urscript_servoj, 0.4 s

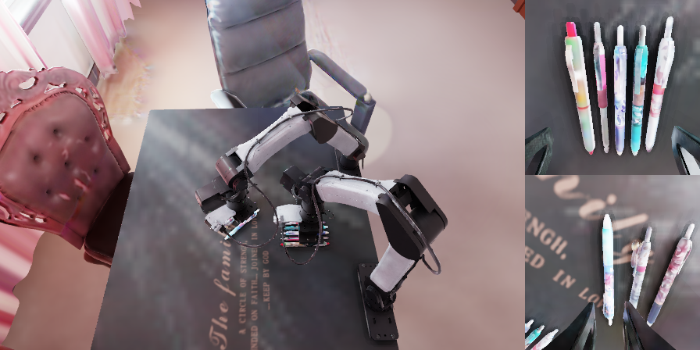R joints 31 130 111 -72 0 -13, 377 -7 67, -1 -1 -100, 70 -72 0, 25. L joints -49 94 56 -53 0 -48, 173 30 51, -1 2 -100, -1 -100 -2, 98. Camera 316 455 948, -1 -57 -82, -100 2 0
servoj([0.5392, 2.2738, 1.9391, -1.2502, 0.0077, -0.2299]) # right
rq_move(190) # right
servoj([-0.8547, 1.6394, 0.9809, -0.9289, -0.0016, -0.8445]) # left
rq_move(2) # left

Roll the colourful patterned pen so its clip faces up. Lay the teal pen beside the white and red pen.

rq_move(188) # right
servoj([-0.8648, 1.6534, 1.0198, -0.9482, -0.0009, -0.8729]) # left
rq_move(0) # left
